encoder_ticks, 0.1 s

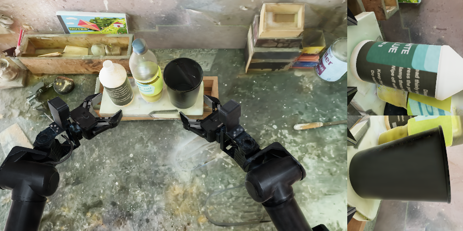R joints -4 -18 21 -121 -25 40 8, 497 -24 148, 74 63 -24, 63 -77 -11, 85. L joints 3 34 3 -115 33 33 -32, 503 215 152, 71 -66 -24, -66 -74 10, 85. Camera 149 -1 891, 39 4 -92, 1 -100 -4
2004,1839,2283,674,1765,2498,2134,85,2088,2433,2086,741,2428,2422,1684,85

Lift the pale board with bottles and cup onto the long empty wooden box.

1949,1850,2297,730,1755,2479,2169,74,2028,2419,2048,774,2426,2426,1673,78
